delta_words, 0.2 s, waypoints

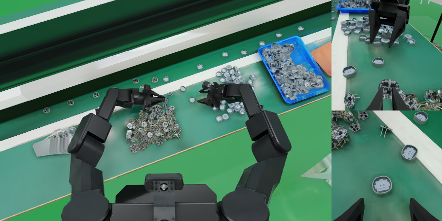R 162 1177 511, -74 65 18, 24 0 97, 49. L -17 1137 482, 97 23 8, 10 -8 -99, 10. Camera 1226, 0 94 35, 100 0 0

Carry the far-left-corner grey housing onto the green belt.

R left 6 down 2 near 1 ccw 1 open 1 L right 1 up 1 tipaway 0 close 1
